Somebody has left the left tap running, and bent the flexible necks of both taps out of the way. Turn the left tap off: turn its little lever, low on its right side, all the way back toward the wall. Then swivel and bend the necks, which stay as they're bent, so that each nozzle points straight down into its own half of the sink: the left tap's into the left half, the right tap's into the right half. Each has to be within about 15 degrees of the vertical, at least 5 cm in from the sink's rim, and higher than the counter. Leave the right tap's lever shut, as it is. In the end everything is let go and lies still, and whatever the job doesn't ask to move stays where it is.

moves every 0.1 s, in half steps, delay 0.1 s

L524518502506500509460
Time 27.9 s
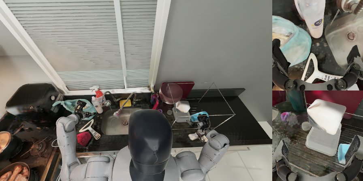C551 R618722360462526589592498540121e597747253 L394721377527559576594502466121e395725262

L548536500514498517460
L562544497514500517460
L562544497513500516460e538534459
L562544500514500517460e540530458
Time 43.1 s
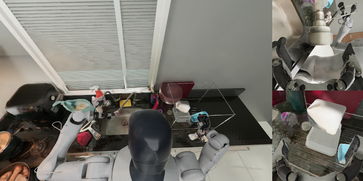C551 R618722360462526589592498540121e597747253 L456705356590537523543416468104e378693266

L524504504
L521502504
L517502503499500501500
L516502501
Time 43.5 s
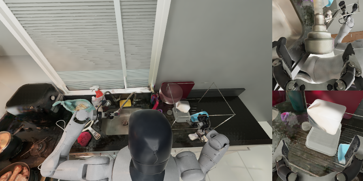C551 R618722360462526589592498540121e597747253 L460706357590539521544416469104e379696269

L514502503
L514502503500502500500
L514502503
L510500501
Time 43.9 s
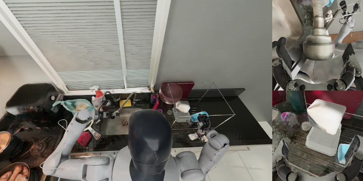C551 R618722360462526589592498540121e597747253 L462707357590539520544416469104e380697271

L504500501
hold
hold
hold
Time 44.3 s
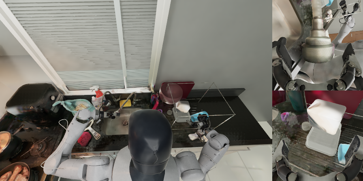C551 R618722360462526589592498540121e597747253 L463707357590539520544416468104e380698272

L503500500500500500460
L506500500500500500460
L504500501500500500460
L503500500500500500460
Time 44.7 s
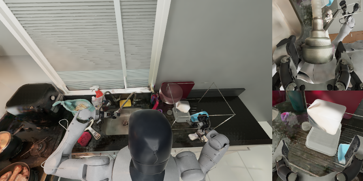C551 R618722360462526589592498540121e597747253 L463707357590539520544416468063e380698272

L500500500500500500460
L500500500500500500460
L516506499514496494460
L533510499527490487490
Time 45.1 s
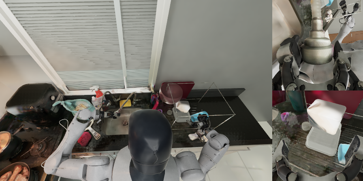C551 R618722360462526589592498540121e597747253 L464708357590537522543417465063e380699270

L538514502530486485490
L537512506530486485490
L537510509533486485490
L537508511533486485490
